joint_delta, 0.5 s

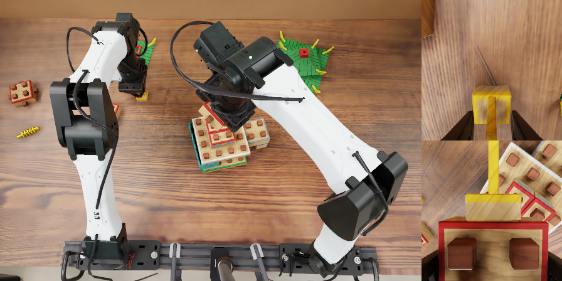R joints 40 106 108 -77 -2 84, 305 5 219, 18 19 -97, -68 -69 -26, 63. L joints -2 137 115 -69 -1 -91, 459 244 38, 0 0 -100, 100 1 0, 28. Camera -7 14 837, 36 2 -93, 2 -100 -1

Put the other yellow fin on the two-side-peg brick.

R500502501495502502460 L502502487511500502500
